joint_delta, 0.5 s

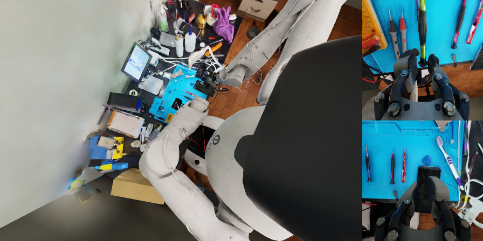R joints -104 21 52 -140 15 34 -17, 263 -331 117, 58 5 -81, 9 -100 0, 17. L joints -8 -109 36 -85 -109 43 21, 250 -142 64, 13 -13 -98, -2 -99 13, 15. Camera 236 33 895, 5 -10 -99, -90 -44 0

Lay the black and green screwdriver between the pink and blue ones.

R500500500500500500500501 L565437510631543518453485
